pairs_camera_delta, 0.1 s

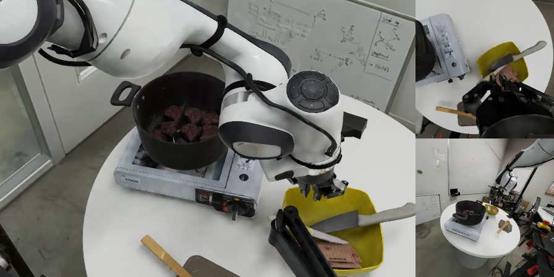R 200 105 933, 18 50 85, 85 35 -39, 15. Camera 941, 0 -67 -74

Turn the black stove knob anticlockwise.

position x=-46 y=-12 z=+0 rotation rx=-4.6 ry=-8.7 rz=-24.4 grip=-3
